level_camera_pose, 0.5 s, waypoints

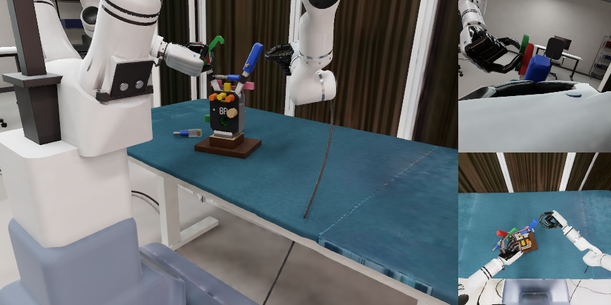R 96 86 998, -87 -14 48, 50 -27 82, 0, tips -6 103 108, -25 106 143, -24 69 86, -40 74 73, -55 78 62. L -57 75 1053, 61 -29 74, 67 69 -28, 12, tips -13 98 114, 3 113 148, 10 72 83, 28 75 80, 45 79 71. Camera 377, 0 35 94, 100 0 0
R524521499413486548550473582000t500500500i500500500m500500500r500500500l500500500 L486519513561471574567569472012t500500500i500500500m500500500r500500500l500500500

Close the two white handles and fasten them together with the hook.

R523519500414486548550473582000 L488521512568480571545588482000
